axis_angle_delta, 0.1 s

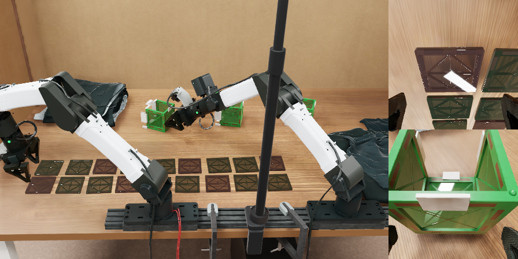R 470 229 45, 37 74 -55, 89 -45 -1, 91. L 159 643 62, 4 -23 -97, 100 1 4, 85. Camera -862 171 862, 84 -1 -54, -1 -100 0

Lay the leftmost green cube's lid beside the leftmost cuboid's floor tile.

right position: -0.9 -1.2 3.7; rotation: 0.48 -0.73 0.48 2.1; gripper: 9.2
left position: 0.1 0.2 5.2; rotation: 0.95 -0.32 0.00 6.4; gripper: 8.6
